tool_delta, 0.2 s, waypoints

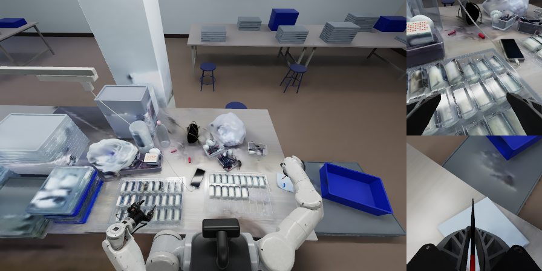R 637 1110 551, 34 91 22, 56 -1 -83, 5. L -333 1028 307, 33 56 76, 92 -2 -38, 80. Camera 1202, 0 76 64, 100 0 0

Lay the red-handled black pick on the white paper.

R514512504499502504495
